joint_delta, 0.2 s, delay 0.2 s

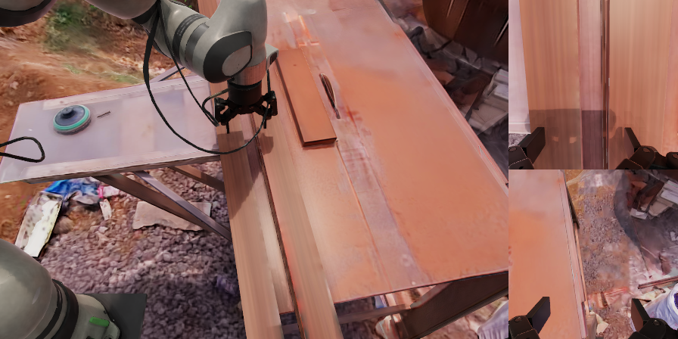R joints -5 -62 -9 -160 -2 125 -8, 348 -541 385, 46 0 -89, -3 -100 -2, 88. L joints -22 24 -12 -122 9 145 -51, 470 156 53, 0 0 -100, 17 -99 0, 88. Camera -132 129 726, 58 1 -82, 1 -100 0

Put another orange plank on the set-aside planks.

L472541498570507466469499
